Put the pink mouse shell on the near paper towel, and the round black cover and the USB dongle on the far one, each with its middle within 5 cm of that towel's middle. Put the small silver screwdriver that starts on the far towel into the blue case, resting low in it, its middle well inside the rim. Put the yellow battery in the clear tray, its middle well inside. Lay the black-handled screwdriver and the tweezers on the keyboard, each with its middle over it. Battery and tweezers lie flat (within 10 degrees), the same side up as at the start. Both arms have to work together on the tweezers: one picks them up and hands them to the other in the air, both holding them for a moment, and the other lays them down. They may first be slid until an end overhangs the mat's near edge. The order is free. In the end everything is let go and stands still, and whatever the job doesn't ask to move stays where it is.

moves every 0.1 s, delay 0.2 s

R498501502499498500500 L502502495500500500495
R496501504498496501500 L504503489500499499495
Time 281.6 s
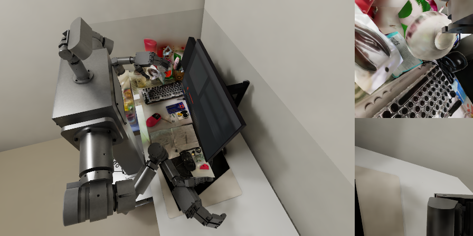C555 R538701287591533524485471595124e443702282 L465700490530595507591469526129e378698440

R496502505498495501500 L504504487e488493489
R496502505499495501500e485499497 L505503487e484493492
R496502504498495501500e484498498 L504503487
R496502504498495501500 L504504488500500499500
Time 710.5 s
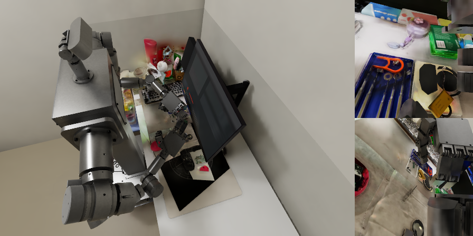C555 R492707376478555580407514465102e420697272 L506732424525591534588493453052e396700468

R499499507504500501500
R499499506504500501500
R500499505503501502509
R500500505503501502509
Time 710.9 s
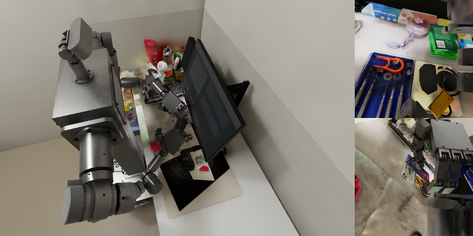C555 R492707379476549584407514466102e420696276 L506732424525591534588493453052e396700468

R499500505503500501500
R499499505502500501500
R500499505502500501500
R500500504502500501500
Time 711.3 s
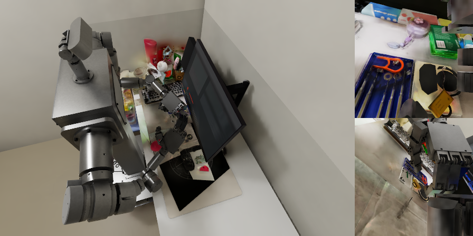C555 R491707381476545586407513467109e421696280 L506732424525591534588493453052e396700468

R500500503502500501500
R500499503
R500499503502500501500
R499500502
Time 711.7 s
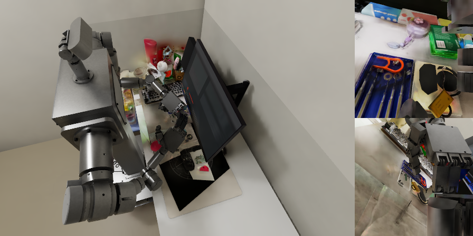C555 R491707383475543587406513467109e421696282 L506732424525591534588493453052e396700468

R500500502501501500500
R500500503501501500500
R500500503502500501500
R500499502
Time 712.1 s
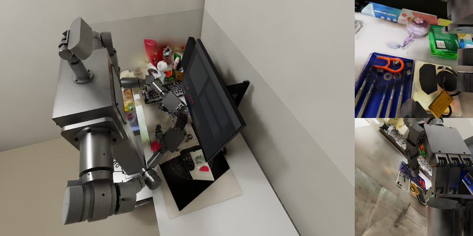C555 R491707384476541588406513468109e421696283 L506732424525591534588493453052e396700468

R500499502
R500500502501500501500
R499500502
R499500503502500500500
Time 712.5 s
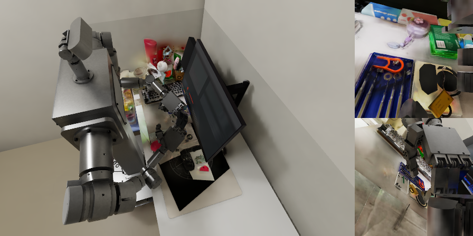C555 R491707385476540589406513468109e422696284 L506732424525591534588493453052e396700468

R500500503
hold
hold
hold
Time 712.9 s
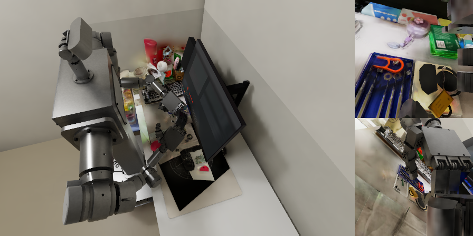C555 R491707386475537589406513468109e422696286 L506732424525591534588493453052e396700468

hold
L501501499500498500500
L501503498500496500500
L501502498500495500500
L501502499500495500500
L501502499500496500500
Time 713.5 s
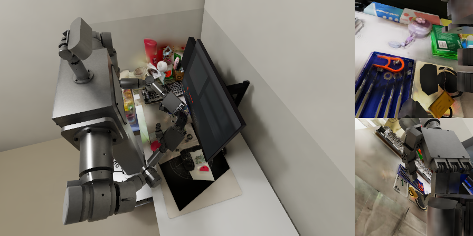C555 R491707386475537589406513468109e423696286 L507733424524591535590493457052e395700466

hold
L500501499
L500502499
L501502500
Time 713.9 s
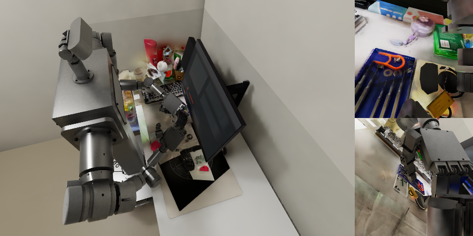C555 R491707386475537589406513468109e423696286 L507733424522591536592493461052e393700463

L501502500
L500502500
L500502500500500500496
L501502500
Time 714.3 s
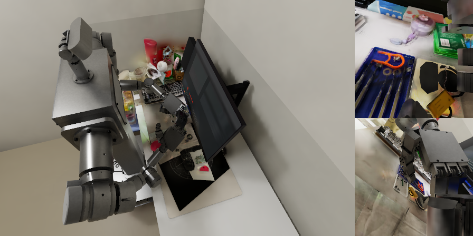C555 R491707386475537589406513468109e423696286 L507734424522590536592493461052e393700463

L501503500
L500502499
L500502499
hold
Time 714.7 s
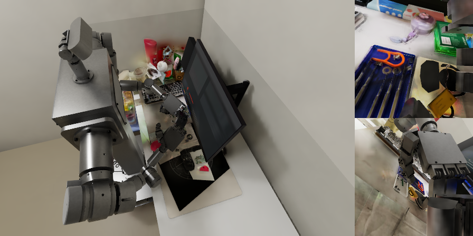C555 R491707386475537589406513468109e423696286 L507735424522590536592493461048e393700463

hold
hold
hold
L500501500
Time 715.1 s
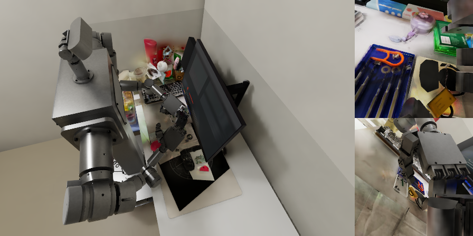C555 R491707386475537589406513468109e423696286 L507736424522591536592493461048e394700462

L501502500
hold
L500502500500500500495
L500502500500500500495
L500502500
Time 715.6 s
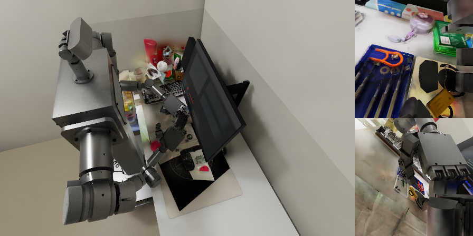C555 R491707386475537589406513468109e423696286 L508736424522591536592493461047e394700462

L500502500500500500495
L501503500500500500495
L501503500500500500495
hold
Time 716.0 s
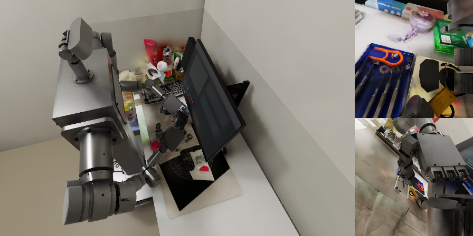C555 R491707386475537589406513468109e423696286 L508736424523591536592493461039e394700462

hold
hold
hold
hold
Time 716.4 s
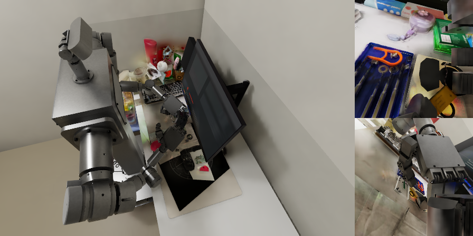C555 R491707386475537589406513468109e423696286 L508737423523590536592492461032e394700462

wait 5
L499498499
L499496499
L500495500
L500494500
L500497500
hold
